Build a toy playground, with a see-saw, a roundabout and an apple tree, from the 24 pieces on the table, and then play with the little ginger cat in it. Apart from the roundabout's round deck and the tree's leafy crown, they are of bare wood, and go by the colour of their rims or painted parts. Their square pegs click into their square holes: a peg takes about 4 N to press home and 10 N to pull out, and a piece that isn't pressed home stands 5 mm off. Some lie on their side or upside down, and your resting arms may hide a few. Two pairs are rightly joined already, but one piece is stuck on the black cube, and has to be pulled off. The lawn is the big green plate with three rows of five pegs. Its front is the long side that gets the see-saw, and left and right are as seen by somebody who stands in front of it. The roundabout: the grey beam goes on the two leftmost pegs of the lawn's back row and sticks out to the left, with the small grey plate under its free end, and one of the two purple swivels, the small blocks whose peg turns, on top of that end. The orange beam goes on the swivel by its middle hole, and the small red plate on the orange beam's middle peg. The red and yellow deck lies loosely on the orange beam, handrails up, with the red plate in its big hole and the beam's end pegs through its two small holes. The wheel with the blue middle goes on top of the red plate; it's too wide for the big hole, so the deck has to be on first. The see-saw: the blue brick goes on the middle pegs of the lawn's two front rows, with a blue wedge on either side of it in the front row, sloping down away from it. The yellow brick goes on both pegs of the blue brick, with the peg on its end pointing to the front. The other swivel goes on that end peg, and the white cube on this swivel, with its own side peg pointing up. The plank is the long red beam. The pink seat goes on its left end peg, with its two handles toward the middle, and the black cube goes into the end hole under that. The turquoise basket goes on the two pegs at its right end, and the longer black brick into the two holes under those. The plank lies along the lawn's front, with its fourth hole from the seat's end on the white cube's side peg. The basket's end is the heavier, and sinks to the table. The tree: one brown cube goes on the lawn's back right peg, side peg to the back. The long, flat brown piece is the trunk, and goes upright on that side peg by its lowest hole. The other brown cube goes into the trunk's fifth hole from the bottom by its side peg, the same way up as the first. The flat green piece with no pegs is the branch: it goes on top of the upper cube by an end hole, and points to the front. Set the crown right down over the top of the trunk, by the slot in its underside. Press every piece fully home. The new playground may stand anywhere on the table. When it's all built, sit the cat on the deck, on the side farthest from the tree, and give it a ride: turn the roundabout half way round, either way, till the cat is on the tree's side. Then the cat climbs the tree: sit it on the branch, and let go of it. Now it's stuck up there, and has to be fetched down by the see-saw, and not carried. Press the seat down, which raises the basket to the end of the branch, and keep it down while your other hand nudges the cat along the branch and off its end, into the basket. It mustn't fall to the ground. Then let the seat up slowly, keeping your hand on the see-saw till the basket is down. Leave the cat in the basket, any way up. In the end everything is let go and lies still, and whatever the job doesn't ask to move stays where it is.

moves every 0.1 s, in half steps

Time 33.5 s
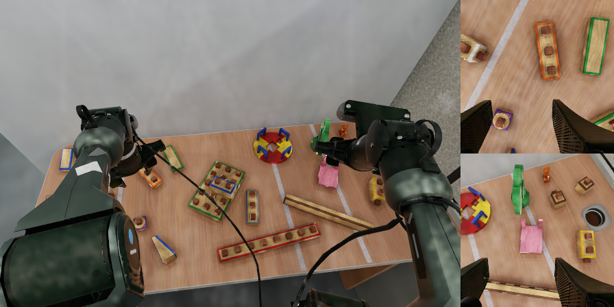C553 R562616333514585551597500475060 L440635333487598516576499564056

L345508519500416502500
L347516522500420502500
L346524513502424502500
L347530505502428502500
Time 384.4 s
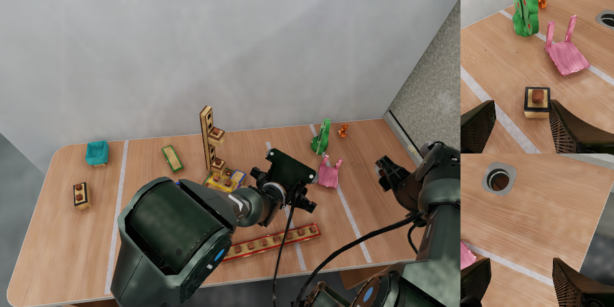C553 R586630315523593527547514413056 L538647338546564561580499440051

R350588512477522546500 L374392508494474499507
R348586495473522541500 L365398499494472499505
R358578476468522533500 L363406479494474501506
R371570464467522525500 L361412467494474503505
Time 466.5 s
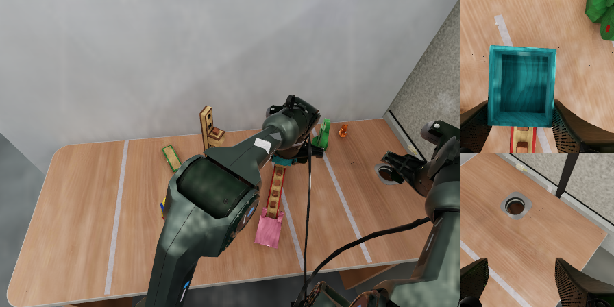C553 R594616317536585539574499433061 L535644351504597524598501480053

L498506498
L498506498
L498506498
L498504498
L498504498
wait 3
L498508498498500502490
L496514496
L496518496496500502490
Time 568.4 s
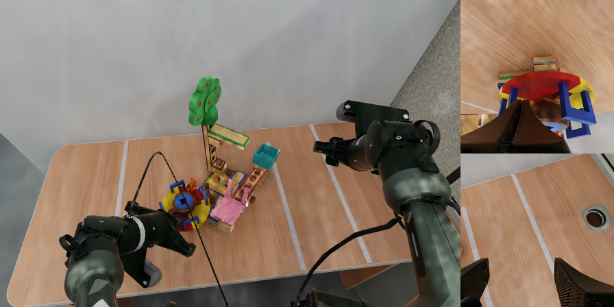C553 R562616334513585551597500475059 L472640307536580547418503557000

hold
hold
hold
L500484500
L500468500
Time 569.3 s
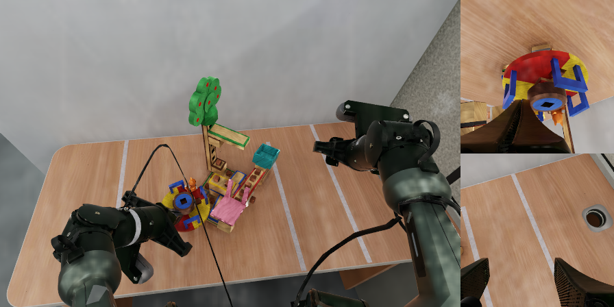C553 R562616334513585551597500475059 L472633307535582545427494568000

L494480515525570545500
L494484517527574547500
L496490518527574549500
L494492519527574549500
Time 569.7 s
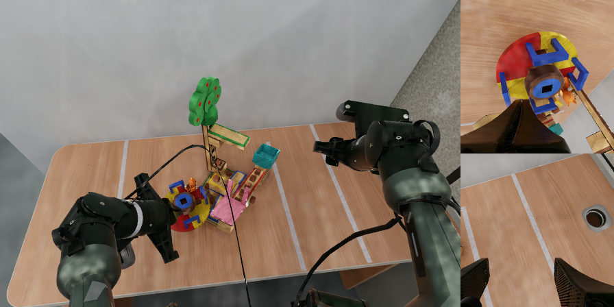C553 R562616334513585551597500475059 L472631308533584543463469588000

L491494523527574549525
L489494527527574549525
L491492529527574549518
L493492529527574547500
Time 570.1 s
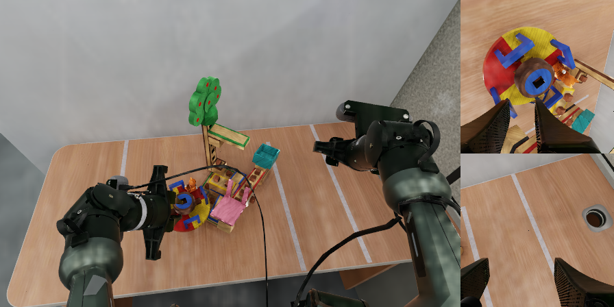C553 R562616334513585551597500475059 L472631310529586542510454588023

L495492530527574547500
L497490532527574547500
L499490532527576547500
L498488534527576547500
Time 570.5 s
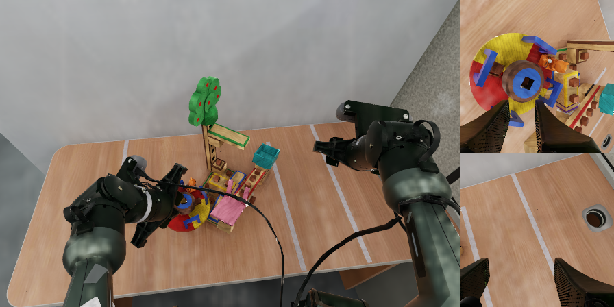C553 R562616334513585551597500475059 L472630313526587541555451568024

L500488534527576547500
L500488536527574547500
L502488536527574547500
L502488536527576547500
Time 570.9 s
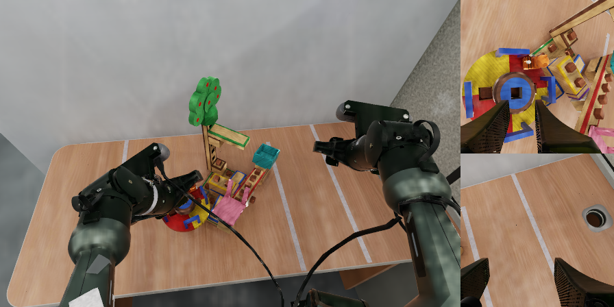C553 R562616334513585551597500475059 L473630317523588542587462532024

L504488537527576549500
L504488539527576549500
L504490539525570545500
L506492537524564541500
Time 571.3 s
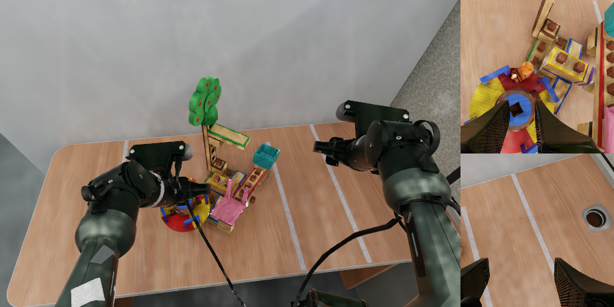C553 R562616334513585551597500475059 L474629320520588544598483490024

L506494535521552532500
L506496533517544528500
L504504533514530520500
L504510533511518513500
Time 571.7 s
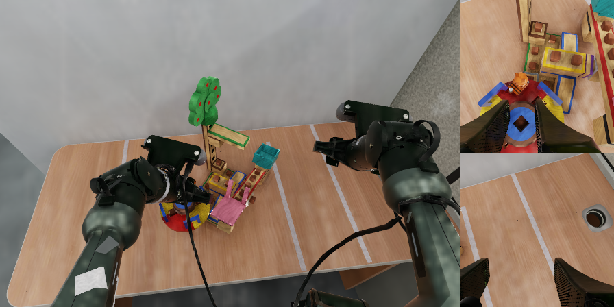C553 R562616334513585551597500475059 L476630323519587545594497467024

L503512528507510507500
L504512523504504502500
L502508516
L505502513
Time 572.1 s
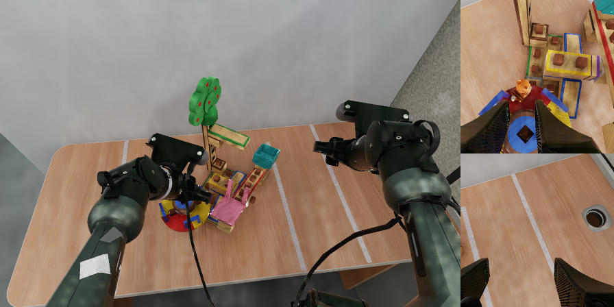C553 R562616334513585551597500475059 L476632325518587546593499464024

L503500510
L503500510
L503500510
L503500510
L503498508
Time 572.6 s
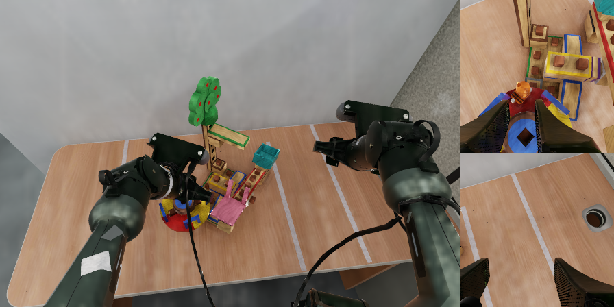C553 R562616334513585551597500475059 L476632326518587546593499464024

L501498506
L502498504
hold
hold
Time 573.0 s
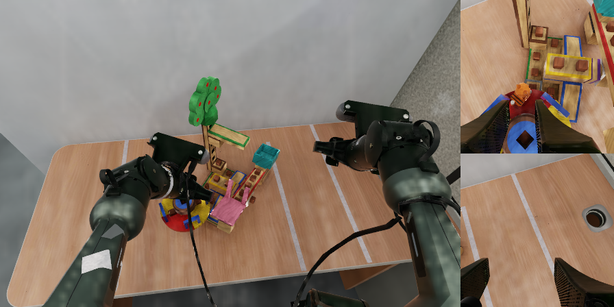C553 R562616334513585551597500475059 L476632326519587547593499464024

hold
L501504508502498500500
L502510516502494500500
L504520521502494500500
L504530521
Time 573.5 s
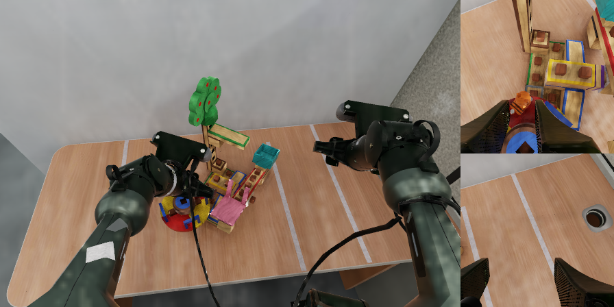C553 R562616334513585551597500475059 L477634329518586548594500465024

L502532516
L503532512
L503524506
L504518502
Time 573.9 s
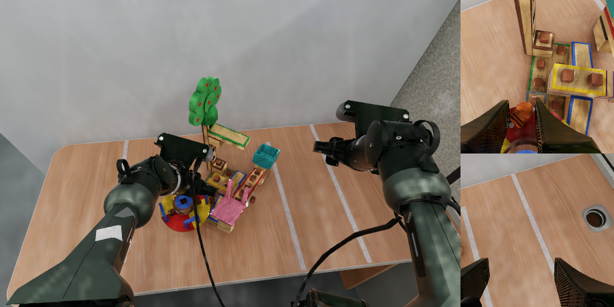C553 R562616334513585551597500475059 L477638332517586548594500466024

L502510498500500500476
L500508496498500500476
L500506496498500500485
L500506496498500500486
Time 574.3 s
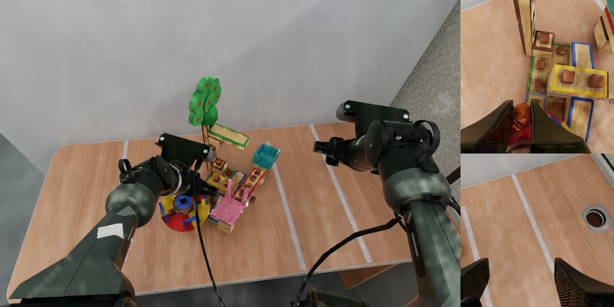C553 R562616334513585551597500475059 L477639332517586549594500466016

L500506496498500500486
L500504496
L500504496
L500504496
L500504496
L500504496
hold
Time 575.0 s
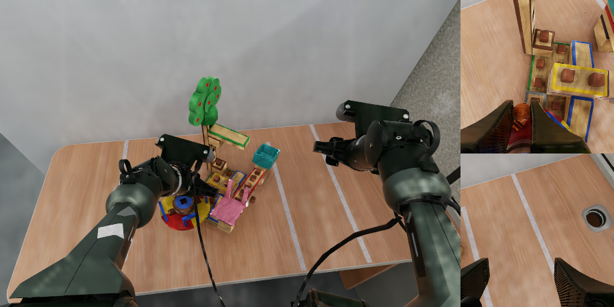C553 R562616334513585551597500475059 L477639332517586548594500467016

hold
hold
L499486494
L497470488
L500438480
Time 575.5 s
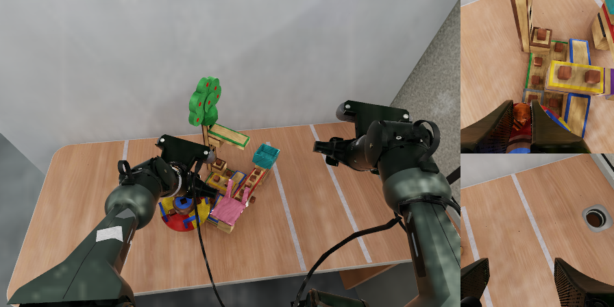C553 R562616334513585551597500475059 L478638330518587547594499466016

L501410476
L529376495498494500490
L556360506490488501490
L577360535490474503490
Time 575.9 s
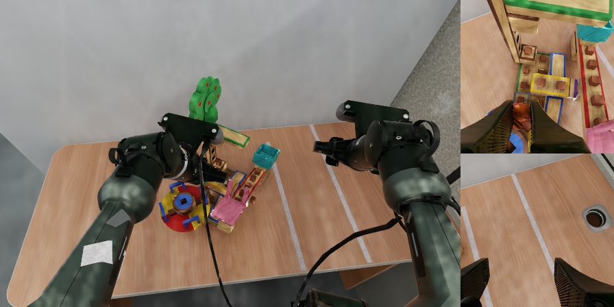C553 R562616334513585551597500475059 L485620330517588544595497468016

L578370557493462505490
L576404575500458504490
L572428582506458503490
L562454573510464501490
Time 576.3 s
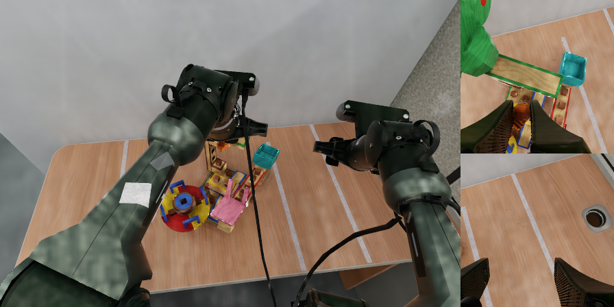C553 R562616334513585551597500475059 L499606342507589545599499487016

L558466563512470501490
L536486542510478501490
L521500528508486501490
L504504517508490501490
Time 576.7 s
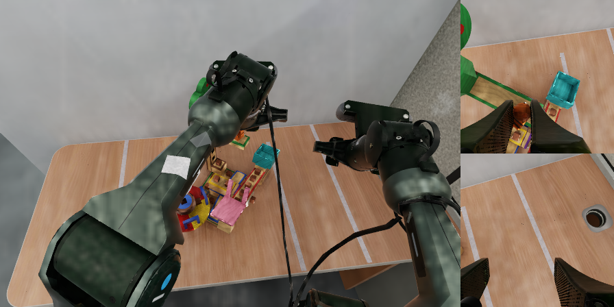C553 R562616334513585551597500475059 L506606348501588547600501497016

L500500514508494499490
L499494510508498499490
L497490510508500499490
L497486510506500501490
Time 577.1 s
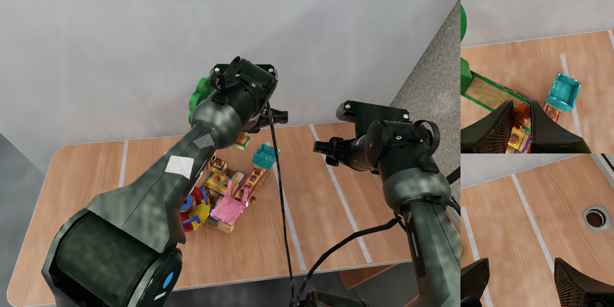C553 R562616334513585551597500475059 L506608348500588547600500498016

L497484510506498501490
L497484508506498501490
L495482508506498501490
L497484508506498501490
L498488504
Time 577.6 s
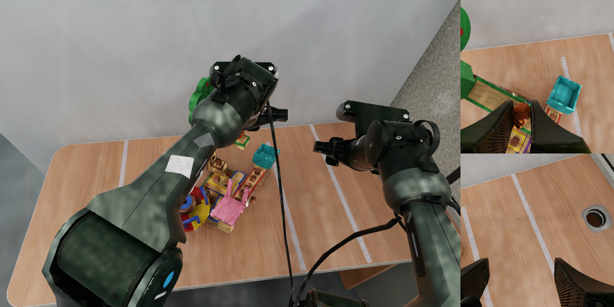C553 R562616334513585551597500475059 L506607349500587549600501499016

L498492502
L500496500
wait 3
L500500498
L501504494
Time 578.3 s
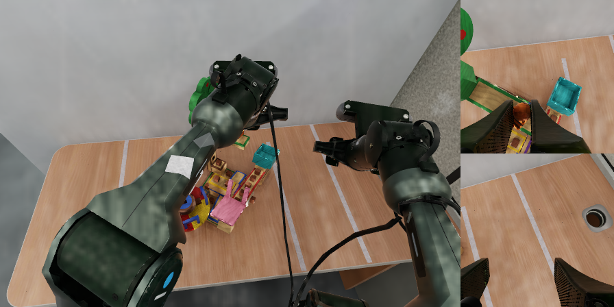C553 R562616334513585551597500475059 L506606349499587550600501500016

L500508496
L500514496
L500516498
L500516498
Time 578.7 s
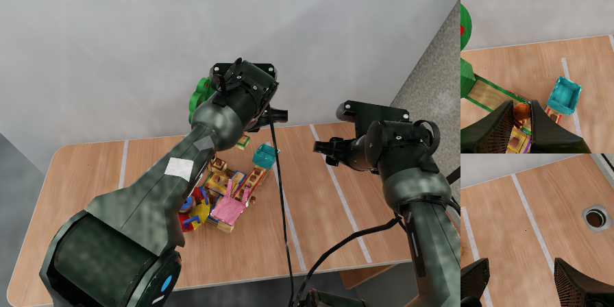C553 R562616334513585551597500475059 L506607349499587550600501500016

L500512500
L500510500
L500508500
L500510498
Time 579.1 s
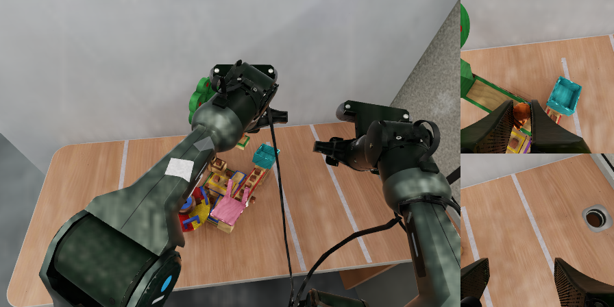C553 R562616334513585551597500475059 L506608349499587550600501500016

L500508498
L500508498
L498506498
L498506500
L500506500
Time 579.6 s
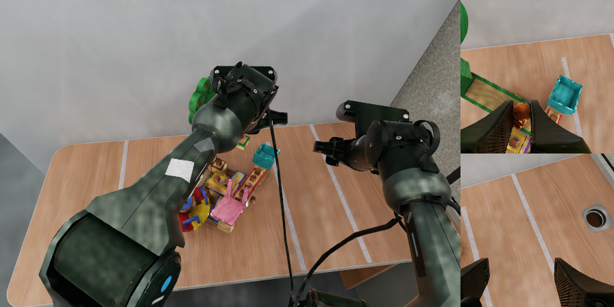C553 R562616334513585551597500475059 L506609349499587550600501500016

hold
hold
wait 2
L498502500500500500521
L498502500500500500521
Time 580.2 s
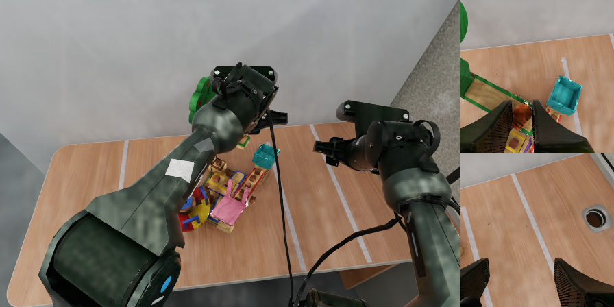C553 R562616334513585551597500475059 L506609349500587550600501499019

L498502500500500500516
hold
hold
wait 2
L501484492
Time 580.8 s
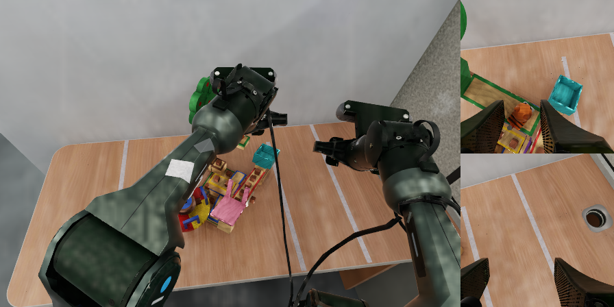C553 R562616334513585551597500475059 L506609349500587550600501499033

L500472484504500498500
L499452474508508501500
L498438466510516503500
L493450471508538519500
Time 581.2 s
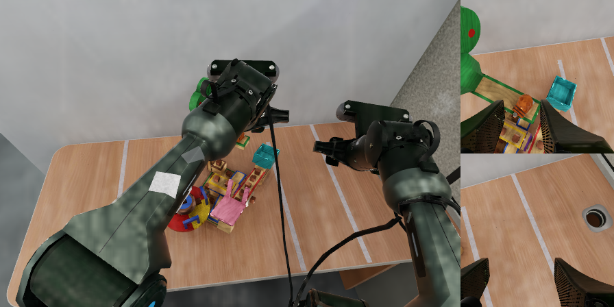C553 R562616334513585551597500475059 L505601345502584554600501494033

L490466481504558533500
L491484493504572541500
L490494497503576543500
L492500501503576543467
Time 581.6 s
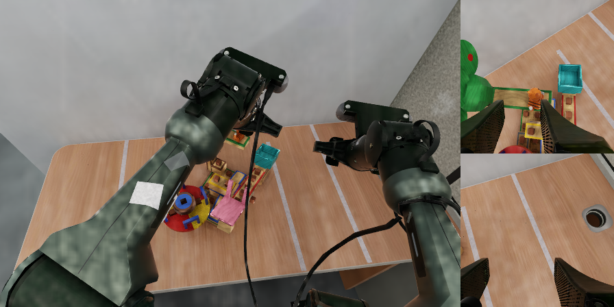C553 R562616334513585551597500475059 L503598344505583555588523457027

L493504505503576543467
L491506507505576543480
L491508509508576541500
L491510509510576541500
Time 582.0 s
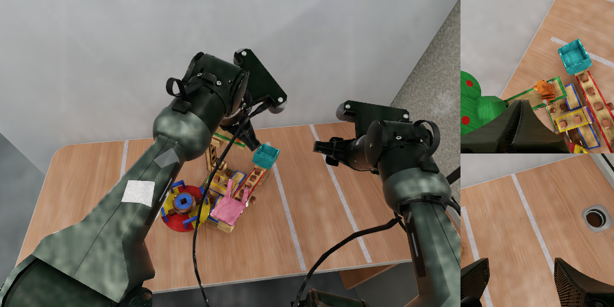C553 R562616334513585551597500475059 L501599345509583554554542427000

L491508509512576541500
R486498496498494498489 L491510509512576541500
R473496493498488498489 L491512509512576541500
R449494484499478494470 L491520509512570538500
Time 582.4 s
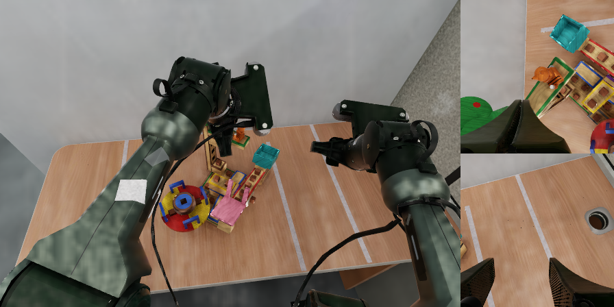C553 R560615334512584553598499479043 L498601347513583555508554416000

R430496474497472492475 L491526507512564534500
R404498455497458488463 L496538514511550525500
R390500438496450483475 L500546520510538521500
R385502425500440480490 L506544523505522511500
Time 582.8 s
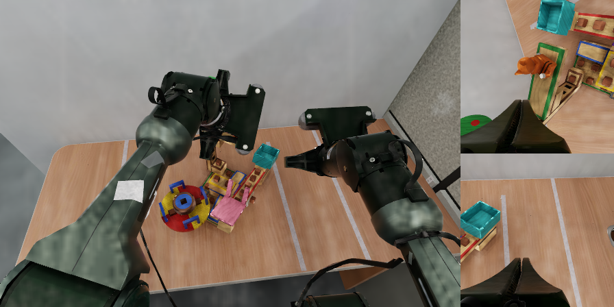C553 R543612328504582557600492505000 L496606349516581556476558422000

R388504417504434478500 L510544523502510504500
R396510424509432477500 L510536519
R399512433513430477500 L509528513
R399518445516432480500 L507518507
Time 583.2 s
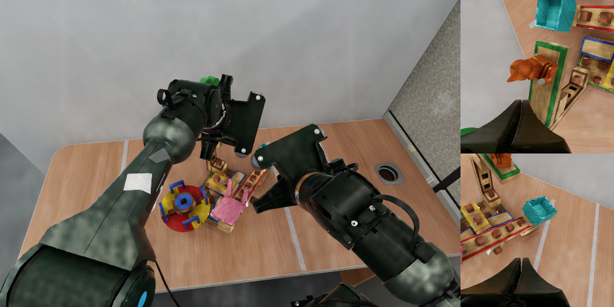C553 R523612316488578561587479544000 L497610352516581557473559424000

R399522451520430482500 L506514503
R406524456520436486500 L506512503
R410524458519440492500 L506512501
R425528472515452496500 L506512501
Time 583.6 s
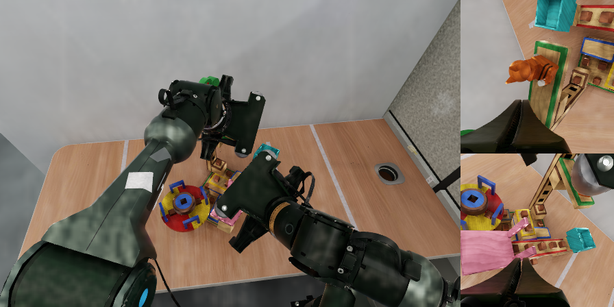C553 R507615309469573561564468570000 L497611352516581557473559424000

R437532485512462497500 L504508500
R458534501506478497500 L502506500
R473536511502490496500
R487532513
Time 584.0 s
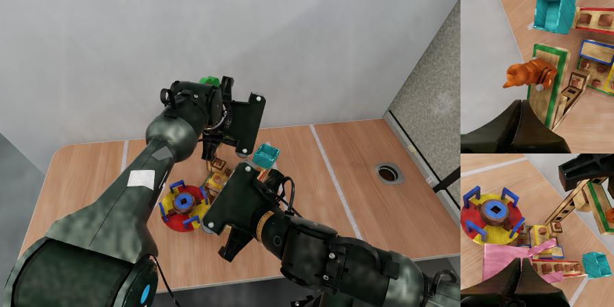C553 R500618308461569560555465576000 L498611352517581556474558423000

R495526511
R499520508
R504518504
R504516502
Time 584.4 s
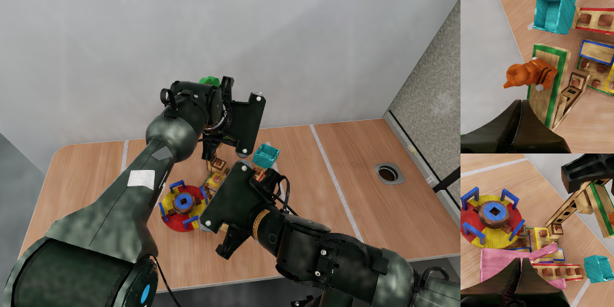C553 R499619310460569560555465576000 L498612352517581556474558423000

R506516501
R506516501
R506516501
R504512500
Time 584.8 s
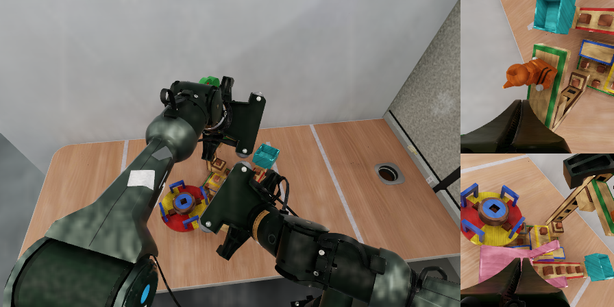C553 R499620310461570560555465576000 L498612352517581556474558423000

R502508500
hold
hold
hold
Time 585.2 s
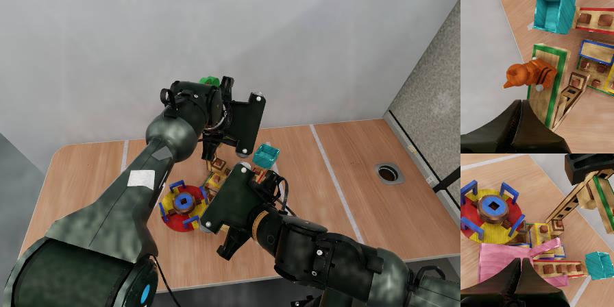C553 R499621310462570560555464576000 L498612352517581556474558423000

hold
R496506496500498500500
R495512491502498498500
R493514487
R491514487
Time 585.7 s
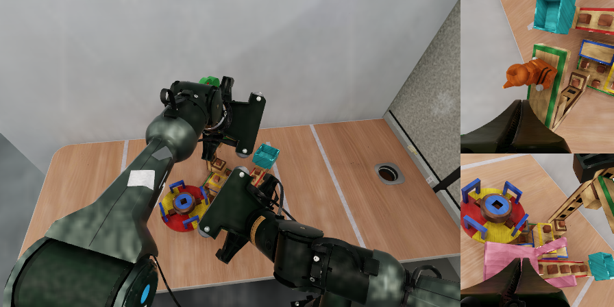C553 R498622308462570560554464576000 L498612352517581556474558423000

R494516485
R496518483
R496524481
R496526481
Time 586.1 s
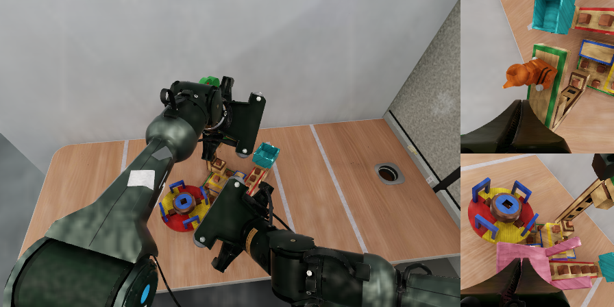C553 R496625306461570560554464576000 L498612352517581556474558423000

R496532481
R498534482
R498536482
R500536484
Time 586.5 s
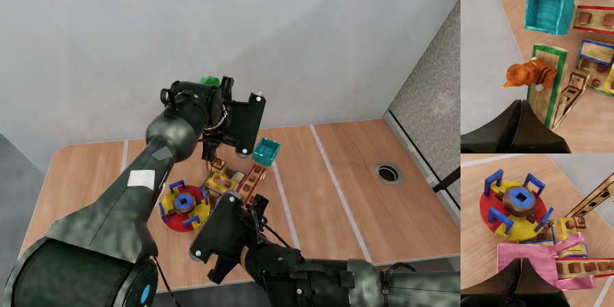C553 R495631302460570560553465577000 L498612352517581556474558423000

R500538486
R499538490
R501538490
R499538492
